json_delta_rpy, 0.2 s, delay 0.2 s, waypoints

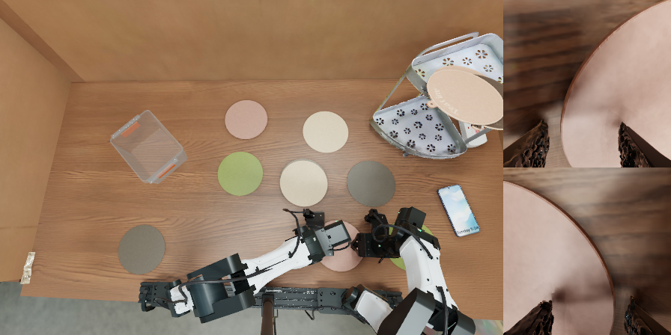R 159 -297 19, -1 26 -97, -3 -97 -26, 46. L 159 -161 19, 0 -27 -96, 2 -96 27, 45. Camera 152 -10 945, 27 7 -96, 3 -100 -6

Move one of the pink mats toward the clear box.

{"right": {"position": {"x": -1.5, "y": 24.0, "z": -2.2}, "rotation": {"roll": 5.2, "pitch": -0.8, "yaw": 0.4}}, "left": {"position": {"x": -0.4, "y": -28.0, "z": -2.1}, "rotation": {"roll": -4.1, "pitch": 0.5, "yaw": -1.5}, "grip": 0.48}}
